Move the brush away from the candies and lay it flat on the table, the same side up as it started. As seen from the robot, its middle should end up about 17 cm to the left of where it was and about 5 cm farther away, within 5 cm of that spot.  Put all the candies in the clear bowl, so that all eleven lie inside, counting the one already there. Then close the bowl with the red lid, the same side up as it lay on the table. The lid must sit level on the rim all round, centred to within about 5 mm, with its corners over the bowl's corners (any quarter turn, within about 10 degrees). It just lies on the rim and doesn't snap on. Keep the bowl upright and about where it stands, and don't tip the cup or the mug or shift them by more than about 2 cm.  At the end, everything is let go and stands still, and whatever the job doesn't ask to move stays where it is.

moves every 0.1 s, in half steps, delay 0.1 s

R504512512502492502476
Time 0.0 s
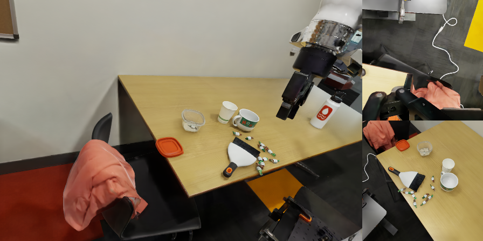C534 R584560362493595469431473433087e683479310

R510524521502484502476
R517546542505470503478
R522564559509458505488
R528586581512444508500
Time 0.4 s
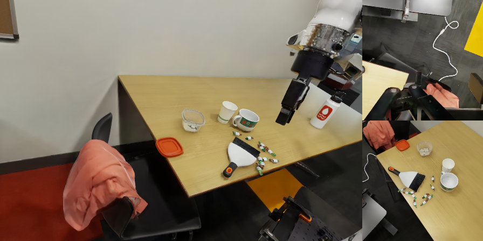C534 R586566366496595470442473423064e681478313

R532602592512434510500
R537618603514424510500
R539628611516416510500
R539634613516412512500
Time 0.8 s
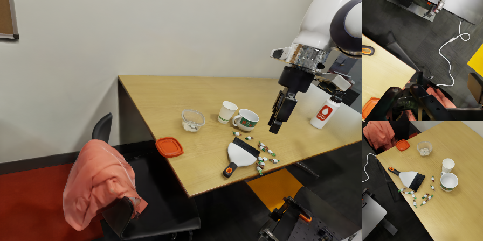C534 R592583381501597476476477406064e675477320

R539634613516410512500
R539636613516410512500
R539636613516410510500
R537636613516410510500
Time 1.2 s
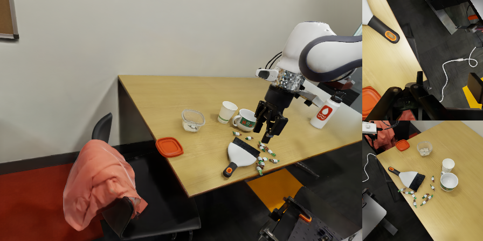C534 R598600396504599484515483403064e666477329

R537638613516410510500
R537640613516412510500
R539644613518416509500
R535640602515424508500
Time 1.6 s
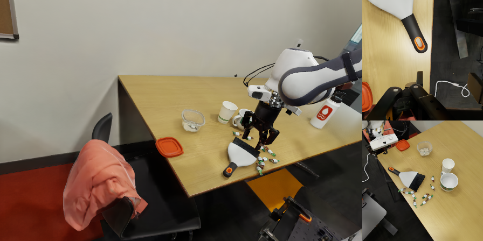C534 R604621411503600493557492418064e654480341

R532636592513434508500
R520620574509450505500
R508606560507462505500
R495588543505476503500
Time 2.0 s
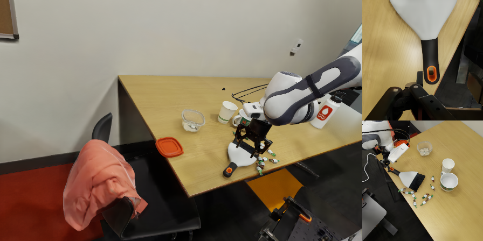C534 R610641421502600499578498438064e642488354

R489576530505486503500
R487548522503492504500
R487526518
R489506518
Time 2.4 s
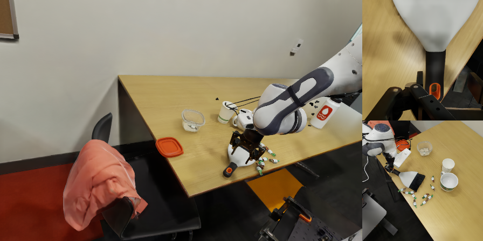C534 R610650422502600499581498441064e638492360

R489496518
R490494516
R492496512
R493496509
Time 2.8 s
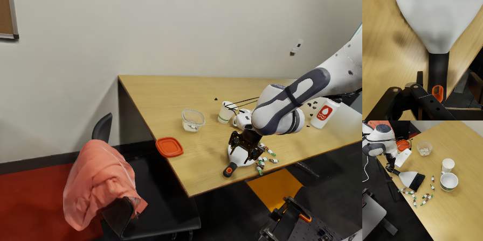C534 R609649424501600500581499442064e637493361

R497498505
hold
hold
hold
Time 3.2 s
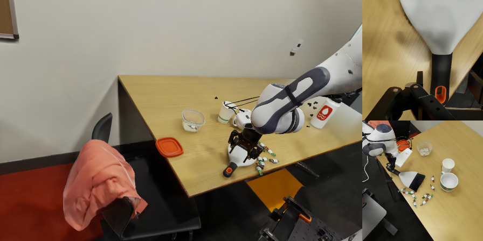C534 R608649424500600500581500442064e637494361

hold
R506518497500502500500
R509534494500504500500
R511554494
R511568494
R507568495
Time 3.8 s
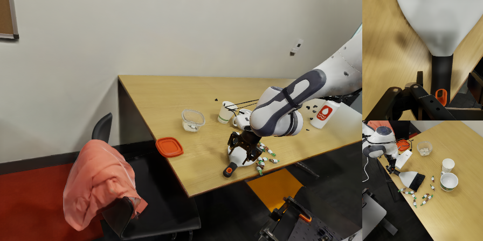C534 R609655423500600500580500440064e636496364

R502562500
R499550504
R497542507
R497528507
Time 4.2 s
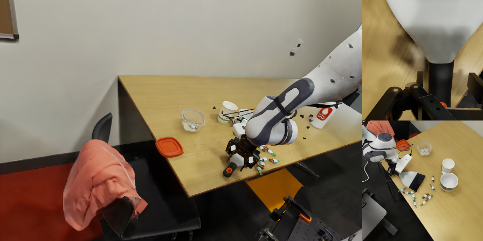C534 R610663423500600500580500440064e634501369

R499520504
R499510504500500500495
R499506504500500500495
R498502502500500500489
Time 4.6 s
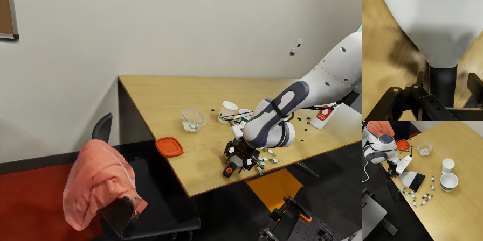C534 R610664423500600500580500440058e633502370

R498502502500500500494
R498502500500500500489
R500502500500500500494
R500502500500500498487
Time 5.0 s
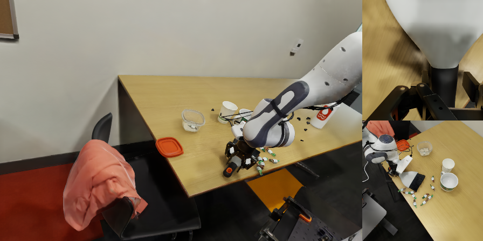C534 R609664423500600500580500440046e633503370

R500500500500500498493
R500500500500500500460
R502498500500500500462
R502498500500500500463
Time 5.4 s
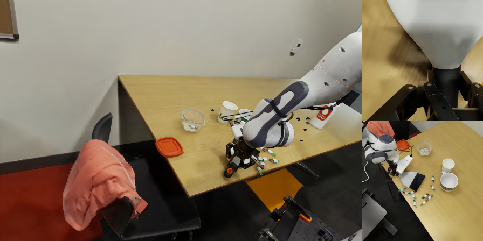C534 R609664424500600500580500440037e633503370

R502496500500500500463
R500478500500500500463
R500460498
R484434490
R468412479
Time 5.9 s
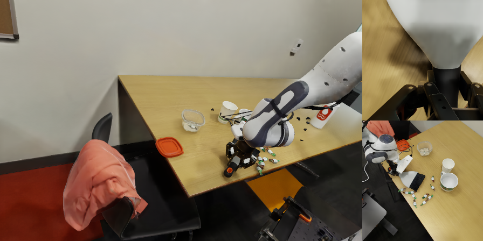C534 R609663424500600501580501440036e633501369

R434408456
R406414435
R389436419
R384454412
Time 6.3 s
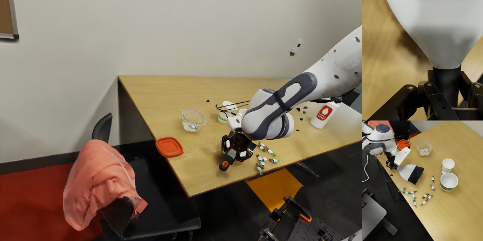C534 R592652418498600501581502442036e631497360

R391478417499504494490
R395492428499504494490
R414512445499504494490
R429530463499504494490
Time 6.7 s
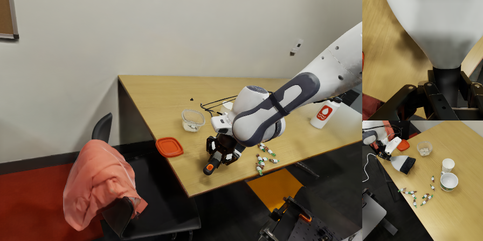C534 R576651407498600501581502442036e626496355

R456548479499504494490
R472558490499504494490
R486556500499504496490
R491548506
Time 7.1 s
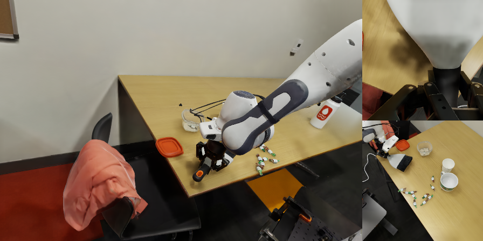C534 R571658403500600500581499442036e620501355

R491538508
R493530505
R493518505
R493508505
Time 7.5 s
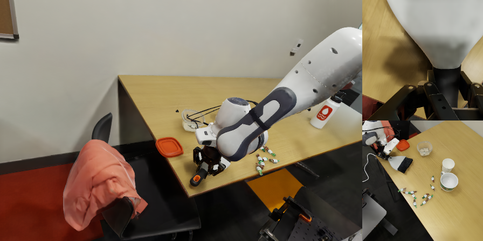C534 R571664403501600500581499442036e617505357

R493500505
R492496503
R494496503
R494496501
